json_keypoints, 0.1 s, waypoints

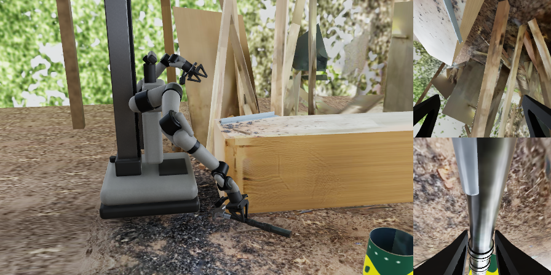R 363 -474 141, 34 -18 -92, 62 78 8, 29. L 278 251 622, 79 -5 -61, -30 84 -45, 89. Camera 10 -1809 1018, 13 93 -34, 99 -14 0
{"right": {"points": [321.6, -452.4, 251.4, 347.7, -493.5, 139.1, 378.0, -455.4, 142.8]}, "left": {"points": [182.6, 256.2, 695.1, 261.7, 296.5, 597.6, 294.0, 204.6, 647.2]}}

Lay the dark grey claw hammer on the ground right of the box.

{"right": {"points": [309.1, -458.0, 168.8, 342.7, -488.8, 57.3, 355.9, -473.9, 59.0]}}
